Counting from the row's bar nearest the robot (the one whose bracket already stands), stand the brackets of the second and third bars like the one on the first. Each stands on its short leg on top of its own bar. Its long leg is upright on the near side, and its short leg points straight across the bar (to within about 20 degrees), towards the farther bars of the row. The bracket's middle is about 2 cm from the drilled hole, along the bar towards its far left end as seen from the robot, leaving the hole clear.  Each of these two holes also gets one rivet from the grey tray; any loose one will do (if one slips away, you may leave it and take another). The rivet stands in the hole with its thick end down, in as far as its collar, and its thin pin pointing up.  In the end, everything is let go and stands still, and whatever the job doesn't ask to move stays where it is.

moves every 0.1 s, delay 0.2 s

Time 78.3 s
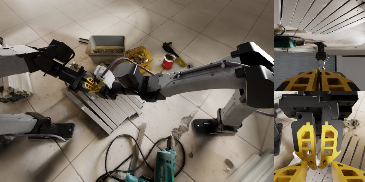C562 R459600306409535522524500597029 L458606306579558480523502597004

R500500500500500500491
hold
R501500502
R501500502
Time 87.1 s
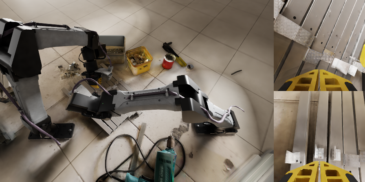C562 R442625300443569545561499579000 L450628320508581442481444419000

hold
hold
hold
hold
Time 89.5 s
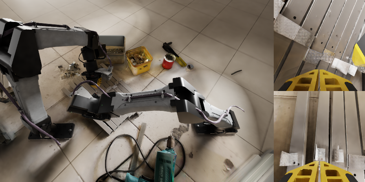C562 R441629300444569546562498579000 L450628320508581442481444419000

R504516499500499496500
R505518499500500496500
R505516500500500496500
R504513499500499497500
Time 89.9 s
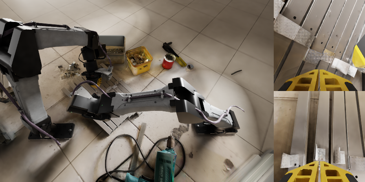C562 R440629300443568546562498579000 L450628320508581442481444419000

R504513499499499497500
R504513499499499497500
R504513499499499497500
R504513499499499497500
R504513500500499497500
R504513499499499497500
R504513499499499497500
R504513499499499497500
R500500500500500500500
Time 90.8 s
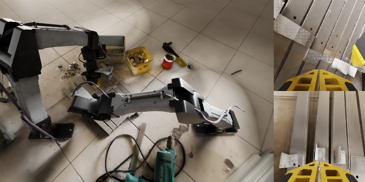C562 R440630300444568546562498578000 L450628320508581442481444419000

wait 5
R500499500
hold
R500499500500500500514
R500499500500500500511
R500499500500500500507
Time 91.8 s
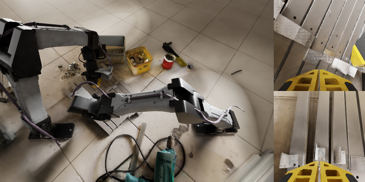C562 R440630300443568546562498578002 L450628320508581442481444419000

R498492501
R497487501500500503500
R497487501500500503500
R497483501500500504500 L500490501500499501500
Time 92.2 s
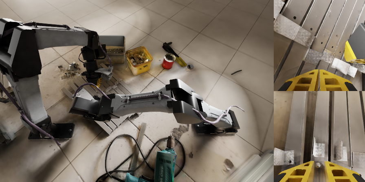C562 R441633300445570546562496579012 L450628320508581442481444419000

R496478501500500505500 L499479502501497501500
R496469501501500506500 L497476506504490501514
R495460500501500508500 L495478510508483501506
R499453497501500508500 L493477513511478501500
R504446494501500508500 L490477513512475501500
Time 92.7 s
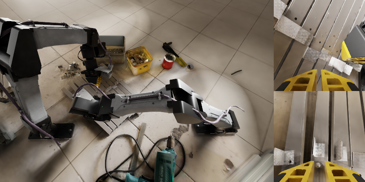C562 R441633300445570546562496579012 L450625321510582443486445418006

R515442494502496510500 L489480509509474502505
R525442495503493511500 L489482508508474502505
R521452496503493509500 L491487503505481502505
R523457500504491508507 L491488502504483502500
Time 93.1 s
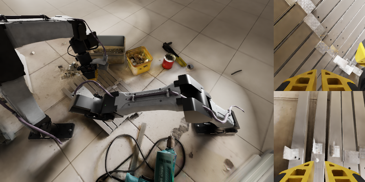C562 R444625299441567546561499580012 L448619327521589459506457410004

R528462503504489509507 L491489502504483502500
R535463504505487508500 L490488504505482502500
R536458508505487510505 L490486505506481502500
R535455508505486511505 L489487505507481502500
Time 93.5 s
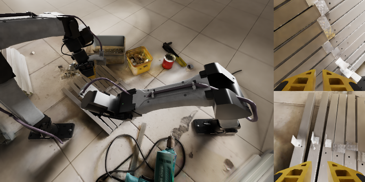C562 R453617297432561541552501585018 L447616330527591469522463410007

R535458506506486510500 L488488505506481503500
R535461504506485510505 L486489505506481503506
R536463503506484510505 L486490506507481504507
R534465502505485509500 L485490505507481504500
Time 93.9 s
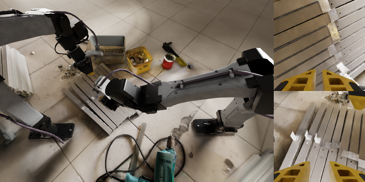C562 R466607300422552535542502591023 L447612333532593481537469412008

R528467501505486509500 L484489507508479504500
R523470499505488509500 L483488509508476504500
R514478498503491506500 L482487511509473505500
R507483498502494504500 L481487511509472505500
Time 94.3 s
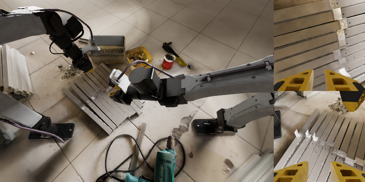C562 R476601302415545527531501595026 L446610336533594492550475417013

R502486499501497504500 L480487511509471505506
R502487500501498503500 L480488511509471505506
R503487502501499503500 L480488511510471505506
R503487502501499503500 L481488510510471505500
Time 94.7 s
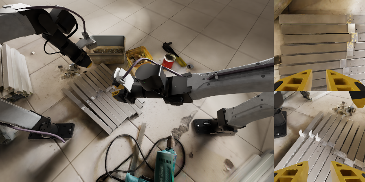C562 R478598301412543522524500597026 L444605341532594510569484429015

R502488502501500503500 L482488512509472505500
R501493501 L484489514509473505500
R501498500 L489492521509476505500
L493492529509478505500
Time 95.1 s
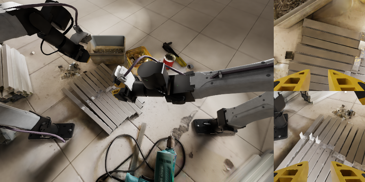C562 R479596301411541521524500597026 L440601347525593529587492452021

L500495536507483504500
R499498501 L505498543506487504500
R499498501 L505499537505491504500
L507500536504494504500
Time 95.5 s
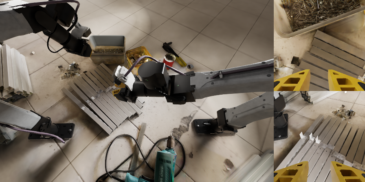C562 R479596301411540521524500597026 L441600356517591538595496468021

L509500538504496503500
L511502540503497503500
L511509539501498504500
L510513537500498504500
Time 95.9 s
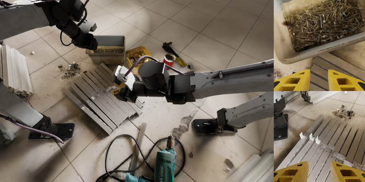C562 R479596301411540522524500597026 L445602368515591540596497472021

L505512527500498504500
L503518523498498504500
L502520521497498504500
L501517516498498504500
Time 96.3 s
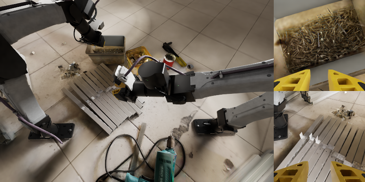C562 R479596301411540522524500597026 L450607379514591539596497472021

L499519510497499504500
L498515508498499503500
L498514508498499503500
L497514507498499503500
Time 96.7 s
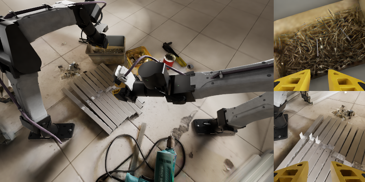C562 R479596301411540522524500597026 L452614384512593534596497472021

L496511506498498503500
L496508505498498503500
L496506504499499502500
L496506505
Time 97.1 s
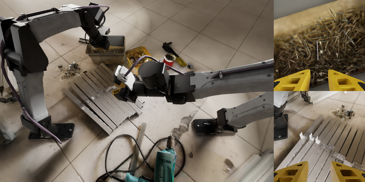C562 R479596301411540522524500597026 L453619386511594532596498472021

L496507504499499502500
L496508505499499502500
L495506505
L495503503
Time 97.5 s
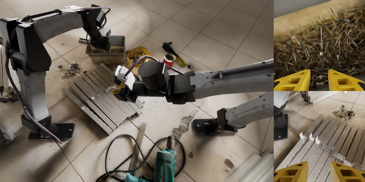C562 R479596301411540522524500597026 L453622387511595530596498472021

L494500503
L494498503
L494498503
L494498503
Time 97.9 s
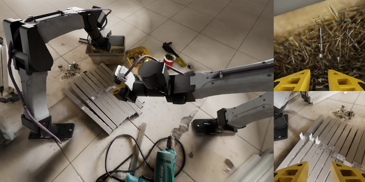C562 R479595301411540522524500597026 L454623387511595529596498472021

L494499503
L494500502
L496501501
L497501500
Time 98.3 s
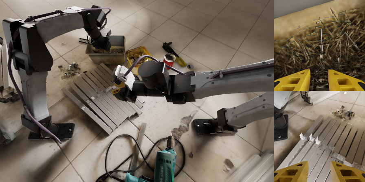C562 R479595301411540522524500597026 L453623387511595530596498473021

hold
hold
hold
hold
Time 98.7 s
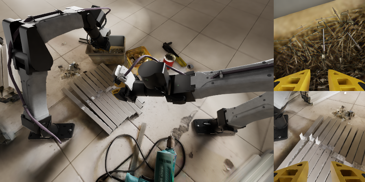C562 R479595301411540522524500597026 L453623387510595530596498473021

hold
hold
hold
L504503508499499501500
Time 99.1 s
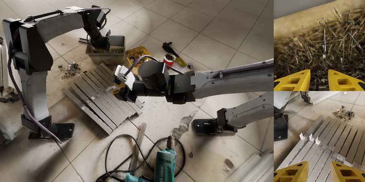C562 R479595301411540522524500597026 L452623387510595530596499473021

L508506514498498501500
L508506515
L508507512499497500500
L509503511
L510502513501497499500
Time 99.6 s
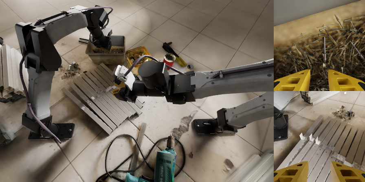C562 R479595301411540522524500597026 L454625391508596527597500474021

L509503510
L507506506
L506507503
L506507501500499500500
